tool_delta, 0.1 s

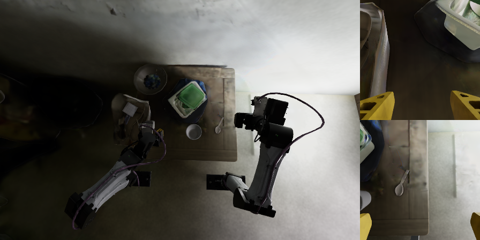R 287 747 209, 2 89 46, 100 0 -5, 94. L -155 931 198, 19 66 72, 98 -16 -11, 55. Camera 1050, -2 96 26, 100 2 0

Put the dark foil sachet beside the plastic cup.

R500500500 L503460489508483495499
